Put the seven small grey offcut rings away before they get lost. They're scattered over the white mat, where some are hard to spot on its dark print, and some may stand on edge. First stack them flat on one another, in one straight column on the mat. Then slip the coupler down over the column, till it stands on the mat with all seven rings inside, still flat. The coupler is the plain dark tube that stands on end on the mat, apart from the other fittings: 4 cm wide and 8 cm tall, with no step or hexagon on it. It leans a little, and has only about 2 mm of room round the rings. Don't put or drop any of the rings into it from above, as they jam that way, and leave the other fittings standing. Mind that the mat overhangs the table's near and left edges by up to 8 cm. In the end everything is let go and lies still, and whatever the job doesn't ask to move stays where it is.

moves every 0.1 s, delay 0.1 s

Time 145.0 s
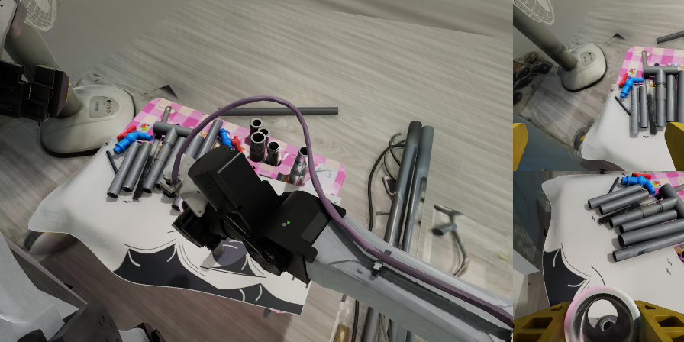C556 R475623315439565546556495583039 L420575341483559579594534495095

R527493508499500504500
R527499508499499504500
R525504508498500503500
R509511504498498503500
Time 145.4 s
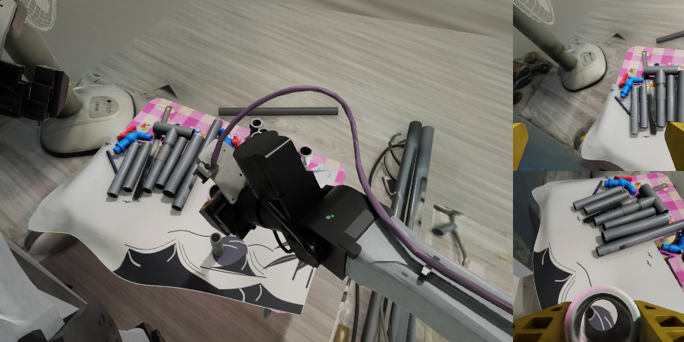C556 R486620318439563548560497580039 L420575341483559579594534495095

R493514499499496504500
R487518497499495504500
R485515498499496504500
R483509500500496504500
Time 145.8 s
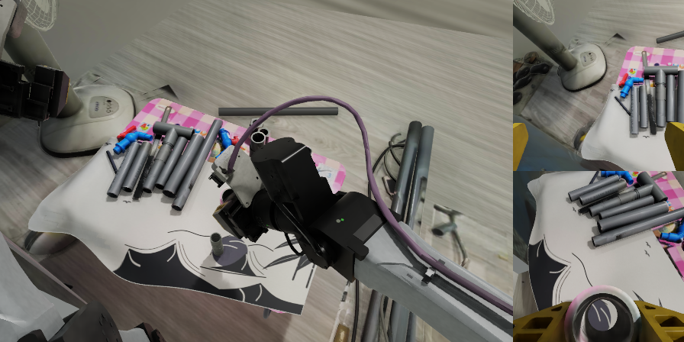C556 R489625318438564546559499580039 L420575341483559579594534495095

R482507501500497504500
R485508502500498503500
R487511502499498502500
R488513502498498502500
